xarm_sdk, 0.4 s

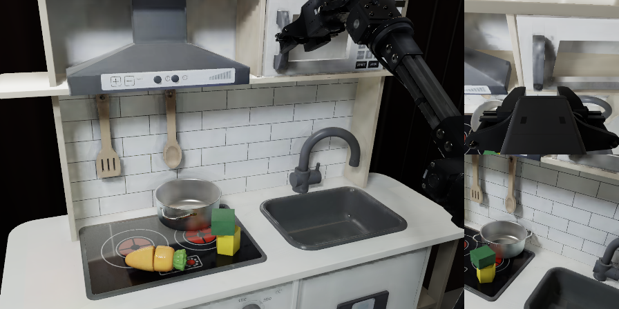R 351 -34 322, 88 -7 -47, -5 -100 4, 33. Camera -201 334 410, 83 -40 -38, -42 -91 3
arm.set_servo_cartesian([351.0, -33.7, 322.1, 175.5, -61.7, 0.9])
arm.set_gripper_position(542)

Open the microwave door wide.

arm.set_servo_cartesian([370.7, -30.1, 322.4, 177.4, -61.5, -0.7])
arm.set_gripper_position(521)
